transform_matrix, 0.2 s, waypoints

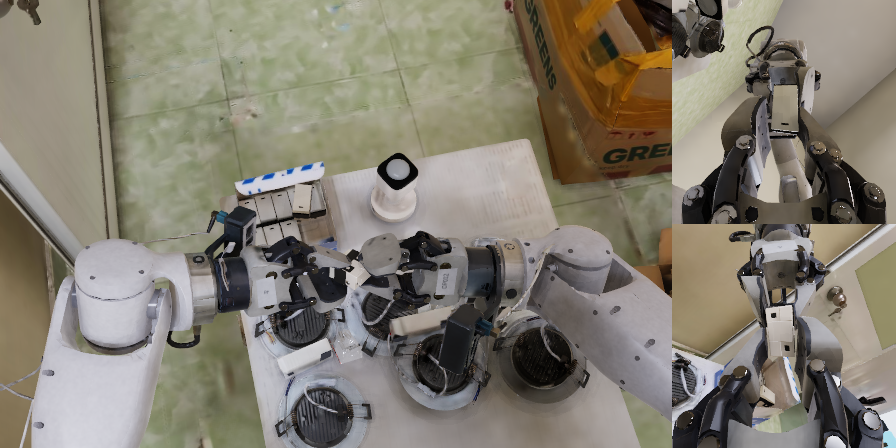R 418 -40 245, 11 98 16, 54 -19 82, 23. L 420 -16 250, 8 -96 -27, 54 -19 82, 23. Camera 130 34 1128, 37 -5 -93, -15 -99 0
right matrix: -0.833 0.542 0.111 0.418 0.006 -0.193 0.981 -0.040 0.553 0.818 0.158 0.245; gripper: 0.023
left matrix: 0.836 0.542 0.079 0.420 0.212 -0.188 -0.959 -0.016 -0.505 0.819 -0.273 0.250; gripper: 0.023

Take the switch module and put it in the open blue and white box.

right matrix: -0.833 0.541 0.111 0.418 0.006 -0.193 0.981 -0.040 0.553 0.818 0.157 0.245; gripper: 0.046
left matrix: 0.836 0.542 0.079 0.420 0.212 -0.188 -0.959 -0.016 -0.505 0.819 -0.273 0.249; gripper: 0.008
